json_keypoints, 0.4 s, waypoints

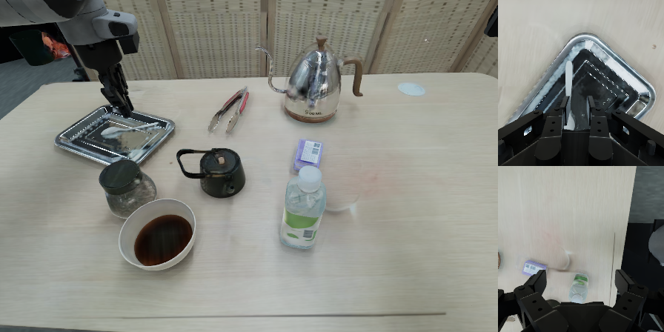R 331 -250 316, 1 -1 -100, -100 -3 -1, 85. L 614 294 81, -2 -3 -100, -96 -27 3, 23. Camera 117 -11 403, 68 2 -73, 1 -100 -2
{"right": {"points": [329.4, -248.8, 435.5, 383.2, -249.0, 316.1, 278.3, -251.7, 315.0]}, "left": {"points": [616.3, 298.2, 200.8, 593.5, 288.5, 81.4, 634.9, 300.1, 80.3]}}

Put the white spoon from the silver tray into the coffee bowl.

{"left": {"points": [632.4, 287.8, 168.6, 610.0, 287.5, 48.7, 652.1, 296.8, 48.6]}}
